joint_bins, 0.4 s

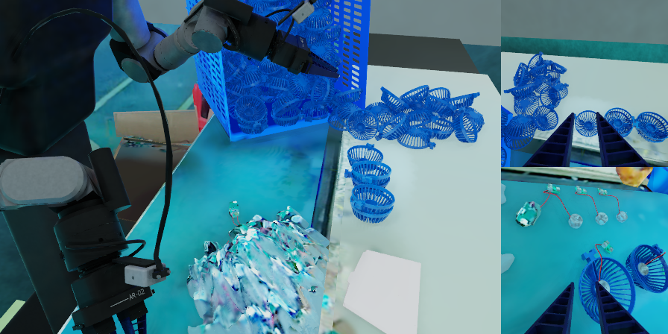R joints 16 -14 22 -120 39 72 -51, 287 -335 36, 56 -51 -65, -32 -86 39, 29. L joints -10 23 -6 -130 -11 66 56, 497 278 266, 93 17 -34, 18 -98 0, 30. Camera 523 -622 599, -19 81 -55, 97 23 0

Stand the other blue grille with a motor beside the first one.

135 119 153 62 136 185 107 74 128 128 128 128 128 128 128 74
